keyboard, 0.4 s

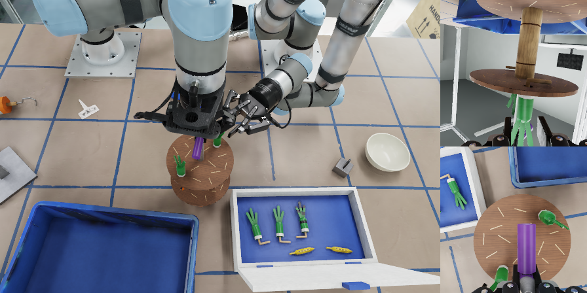R -10 510 320, 0 100 0, -99 0 16, 15. L 51 573 382, -68 0 -73, 73 11 -68, 30. Camera 813, 5 86 50, 100 -6 0

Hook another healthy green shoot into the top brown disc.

R> x15 L> d4 r7 w5 i13 q2 j10
